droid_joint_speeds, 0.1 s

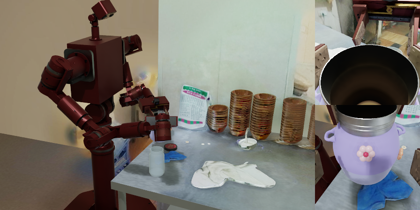R joints 148 -81 -86 -50 70 125 -87, 420 -178 205, -32 82 -47, 93 36 0, 74. L joints 69 103 -27 -95 13 39 -25, 393 -108 222, 61 -77 -18, -79 -62 0, 67. Camera 955 -1677 881, -32 88 -34, 94 34 0

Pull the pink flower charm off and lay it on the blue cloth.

[0.00, 0.00, 0.00, 0.00, 0.00, 0.00, 0.00, 0.04, 0.00, 0.00, 0.00, 0.00, 0.00, 0.00, 0.00, 0.65]
